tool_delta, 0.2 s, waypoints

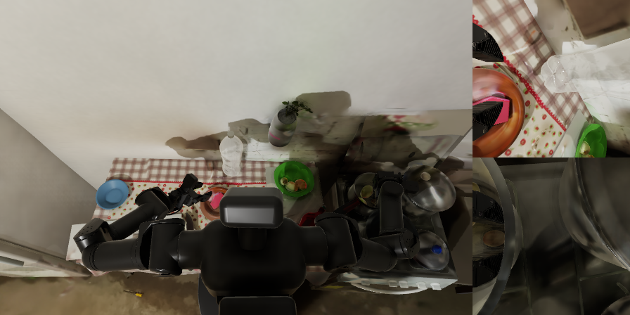R 674 1308 484, 21 98 -4, -19 0 -98, 35. L -161 1279 534, 50 69 52, 72 0 -69, 55. Camera 1399, -1 87 49, 100 1 0

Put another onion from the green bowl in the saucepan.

R502500489500500500501 L500500500500500500501
